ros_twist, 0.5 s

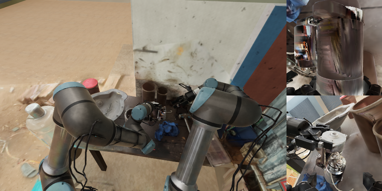R 615 -210 132, -26 85 -46, 86 -1 -50, 88. L 612 -70 135, 75 -29 -60, 23 96 -17, 80. Camera -84 -32 925, 70 4 -71, 6 -100 1

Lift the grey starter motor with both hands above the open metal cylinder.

right_twist: {linear: {x: 0.000, y: 0.000, z: 0.000}, angular: {x: 0.00, y: 0.00, z: 0.00}}
right_gripper: {position: 0.087}
left_twist: {linear: {x: -0.001, y: -0.002, z: 0.000}, angular: {x: 0.00, y: 0.00, z: 0.00}}
left_gripper: {position: 0.040}
